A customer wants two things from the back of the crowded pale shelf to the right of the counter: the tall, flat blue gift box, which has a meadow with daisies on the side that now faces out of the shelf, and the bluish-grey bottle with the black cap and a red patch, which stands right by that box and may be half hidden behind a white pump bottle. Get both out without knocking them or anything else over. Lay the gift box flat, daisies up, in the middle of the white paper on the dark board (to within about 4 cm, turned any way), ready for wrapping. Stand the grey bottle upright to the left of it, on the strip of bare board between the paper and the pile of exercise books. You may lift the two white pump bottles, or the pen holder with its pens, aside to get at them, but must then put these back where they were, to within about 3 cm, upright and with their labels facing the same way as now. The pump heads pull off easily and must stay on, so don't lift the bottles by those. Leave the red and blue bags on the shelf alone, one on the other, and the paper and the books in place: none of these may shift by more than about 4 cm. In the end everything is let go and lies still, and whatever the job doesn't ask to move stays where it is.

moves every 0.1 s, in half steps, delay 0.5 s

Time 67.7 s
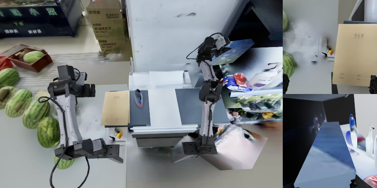C560 R646666433599494510511522403034 L419669347500587550600498504094

R495440486518496497490
R499440486518496497490
R501442486516496497490
R501442486516496497490
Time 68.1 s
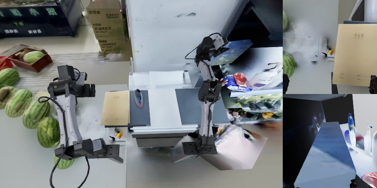C560 R644666432599495509510522403034 L419669347500587550600498504094

R501442486516496497490
R501442488516496497490
R501442488516496497490
R501442488516494497490
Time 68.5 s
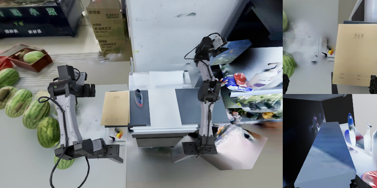C560 R643666432599495509510523403034 L419669347500587550600498504094

R501442488516494497490
R501442488516494497490
R501442488516494497490
R501442488516494497490
R501444488514494497490
R501442488514494497490
R501444488514494497490
R501444488514494497490
R501444488514494497490
R499444488514494497490
R501444488514494497490
R501444490514496497490
R499446490514494497490
R499446490512494497490
R501446490512494497490
R499448490512494497490
R495446492510494497490
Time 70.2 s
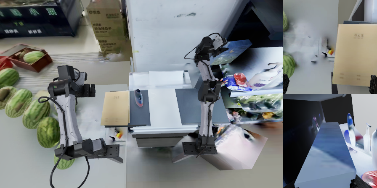C560 R643666432600495508509524403034 L419669347500587550600498504094

R489446493510492497490
R476444496504488496490
R462442499500486496490
R440438502494480494490
R426436505490476495490
R414438508483472493490
R410440509479468493490
R438450507483476493490
R440456504479476493490
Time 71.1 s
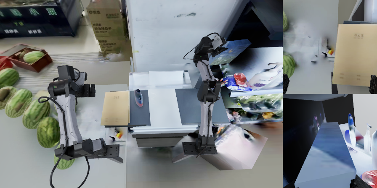C560 R640665432599495510511522403034 L419669347500587550600498504094

R436462503475474492490
R452466500479478493490
R440462496477476492490
R425456495477474492490
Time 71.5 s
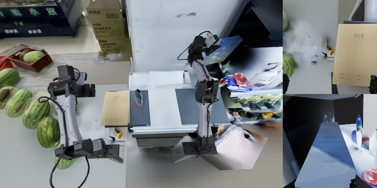C560 R626661434598495521522515404034 L419669347500587550600498504094

R443460494481478493490
R435460491481476491490
R431464487477474490490
R451468488481480491490
